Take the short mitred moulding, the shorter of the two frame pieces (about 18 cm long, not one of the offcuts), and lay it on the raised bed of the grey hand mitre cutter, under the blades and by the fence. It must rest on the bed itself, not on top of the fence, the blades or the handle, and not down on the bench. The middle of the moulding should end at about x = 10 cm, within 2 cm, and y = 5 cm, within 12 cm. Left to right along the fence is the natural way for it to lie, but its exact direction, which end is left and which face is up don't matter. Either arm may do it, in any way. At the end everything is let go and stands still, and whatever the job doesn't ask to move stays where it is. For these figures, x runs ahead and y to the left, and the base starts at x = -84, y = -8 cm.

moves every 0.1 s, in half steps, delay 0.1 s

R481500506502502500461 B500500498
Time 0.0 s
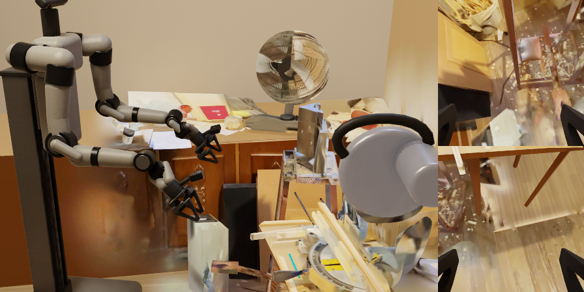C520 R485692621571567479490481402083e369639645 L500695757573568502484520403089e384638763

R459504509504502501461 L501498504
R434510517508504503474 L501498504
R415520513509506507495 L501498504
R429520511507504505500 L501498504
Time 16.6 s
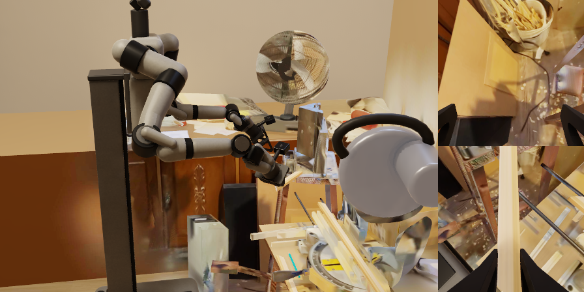C520 R556675649537570561585501447019e450622610 L558695792569568523513520403089e445638764

R552484503498476498490
R557478508499476494490
R555490522501468496490
R544496516500476500490
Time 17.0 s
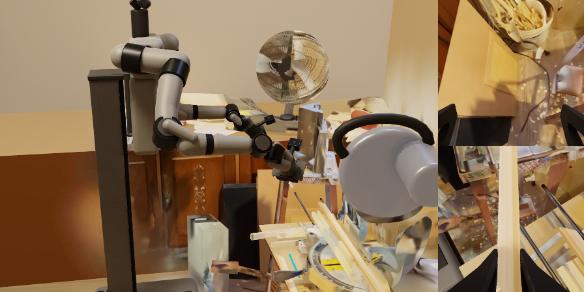C520 R566676651522571567594502467019e466617613 L558695792569568523513520403089e445638764

R543484522501482494490
R536492527501482496490
R525504529502484500490
R520502524502488498490
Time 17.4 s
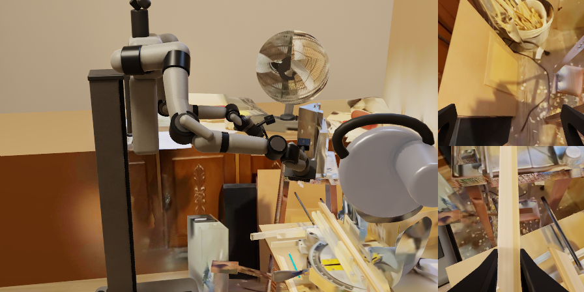C520 R572676655515571569597501478019e476616618 L558695792569568523513520403089e445638764

R519496518501490496490
R513498517500492498490
R509502518502494500490
R509502518502494498490
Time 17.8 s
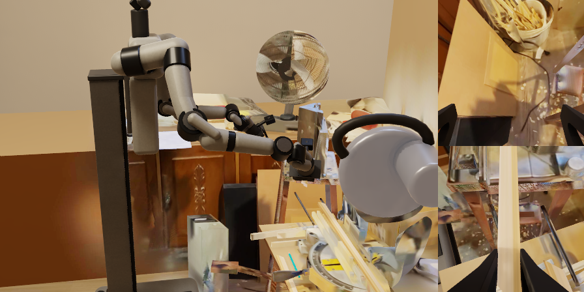C520 R575677658513571570598500482019e480615622 L558695792569568523513520403089e445638764

R509502516500492498490
R509502516500492498490
R506498511
R503496507
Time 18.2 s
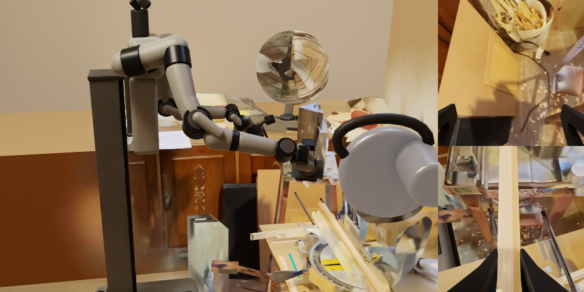C520 R576677660511571570599500485019e483615625 L558695792569568523513520403089e445638764

hold
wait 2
R504500523
R507502544
R509502566
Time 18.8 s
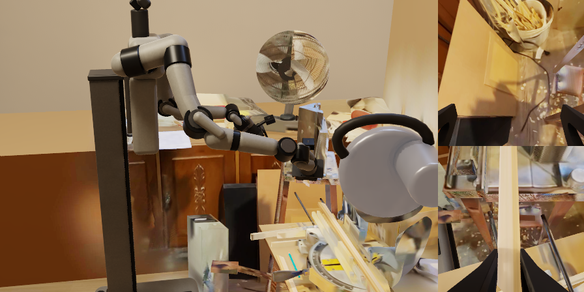C520 R576678665509570570599500487019e484616627 L558695792569568523513520403089e445638764

R512502573
R516496562
R514496557
R514500549
